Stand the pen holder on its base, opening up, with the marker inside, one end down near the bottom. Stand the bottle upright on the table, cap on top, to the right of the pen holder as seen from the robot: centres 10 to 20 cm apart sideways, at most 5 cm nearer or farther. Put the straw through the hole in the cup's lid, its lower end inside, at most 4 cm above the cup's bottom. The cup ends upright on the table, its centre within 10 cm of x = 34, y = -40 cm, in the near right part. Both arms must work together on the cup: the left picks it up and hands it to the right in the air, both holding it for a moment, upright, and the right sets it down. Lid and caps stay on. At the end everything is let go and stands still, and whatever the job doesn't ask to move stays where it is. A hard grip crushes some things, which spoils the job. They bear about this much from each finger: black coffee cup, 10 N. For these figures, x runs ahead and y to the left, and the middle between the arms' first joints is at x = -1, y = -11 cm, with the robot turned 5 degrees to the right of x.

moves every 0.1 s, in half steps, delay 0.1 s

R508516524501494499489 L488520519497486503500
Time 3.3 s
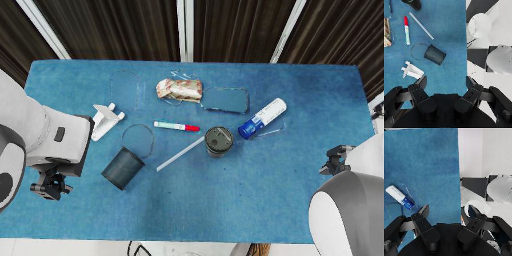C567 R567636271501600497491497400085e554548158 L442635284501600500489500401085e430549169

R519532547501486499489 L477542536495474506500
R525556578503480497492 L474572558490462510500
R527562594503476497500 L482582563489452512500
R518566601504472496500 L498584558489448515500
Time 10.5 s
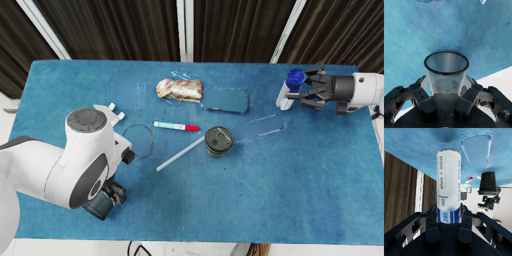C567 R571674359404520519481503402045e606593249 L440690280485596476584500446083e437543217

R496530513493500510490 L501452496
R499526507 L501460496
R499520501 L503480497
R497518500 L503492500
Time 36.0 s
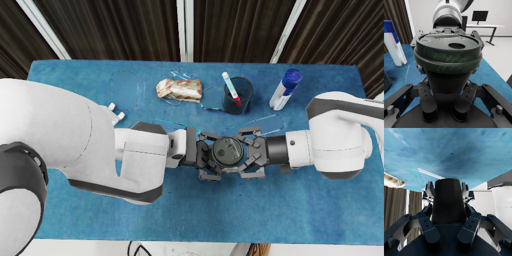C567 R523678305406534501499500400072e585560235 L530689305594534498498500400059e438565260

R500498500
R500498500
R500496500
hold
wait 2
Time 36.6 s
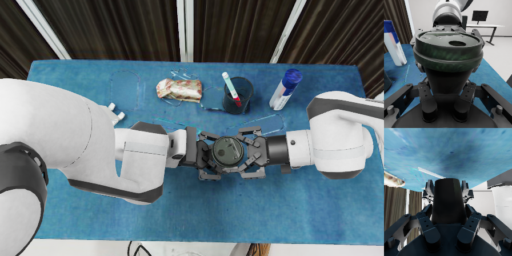C567 R523678305406534501499500400072e585560234 L530689305594534498498500400059e438565260

hold
L500500500500500500525
L500500500500500500525
L500500500500500500522
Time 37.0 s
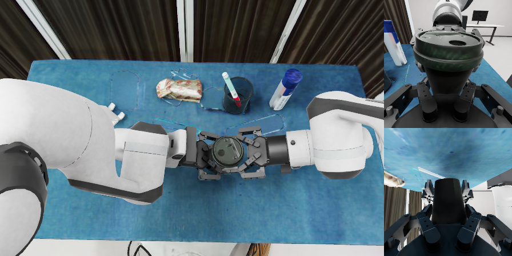C567 R523678305406534500499500400072e585560234 L530689305594535498498500400072e438565260

L500500500500500500513
R521506489 L486494500
R540512477 L475490501
R569518458 L446478499
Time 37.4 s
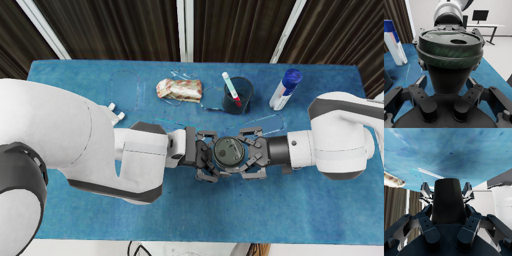C567 R526679303406534501499500400072e586560233 L528689306594535499499500400085e437563258

R579518451 L428470498
R587520445501500501500 L418474497496496507500
R591522443 L422482496492494514500
R591524443 L435500494488488530460
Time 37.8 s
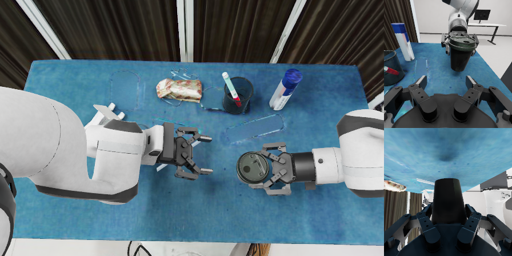C567 R544683293406534502498500400072e591560230 L512685306592540501502498400085e435557251

R587526445 L436512498483480539460
R566534458 L438520499482472546460
R551540468 L440520496483470547463
R524538486 L441522499487466546473
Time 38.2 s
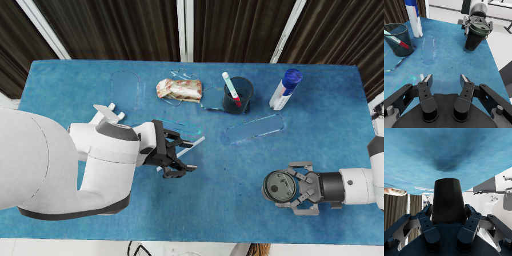C567 R559689283406534502498500400072e597562228 L498688307574567511523490403051e438551240

R508532497 L442522498489464544483
R500522503 L443522499493464540493
R501516501 L446520502496466537500
R503510500500500500513 L459516500497472527500
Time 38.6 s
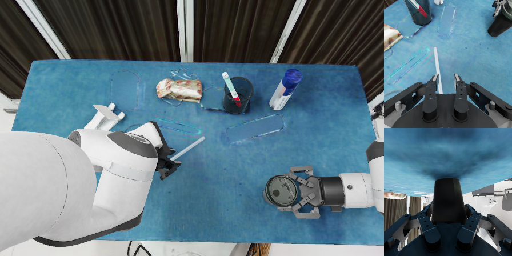C567 R560694283406533502498500400072e601566229 L486693307546586522550495414034e443549235

R504506498500500500513 L466514498498476523500
R501504499501500499510 L483506501500488511500
L496502502
hold
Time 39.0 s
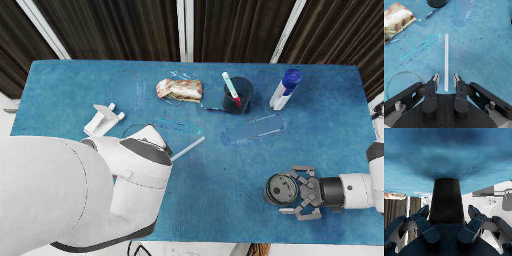C567 R560694283406534502498501400085e601566230 L482694307535590526559500419034e444549236

hold
hold
hold
R513496501 L504508504
R525492499 L507518507
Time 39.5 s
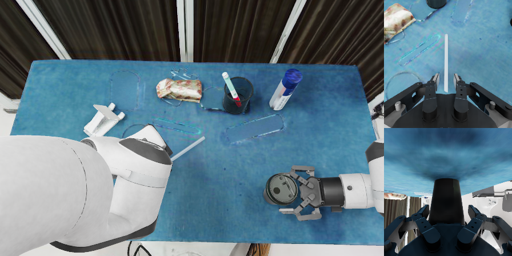C567 R561694283406534502498501400085e601566229 L482695307535590526559500419034e445550238

R552480500 L513534512
R571472498497498500500 L515542516
R572462502498494496500 L518538516500498500500
R558458505500488494500 L513530515
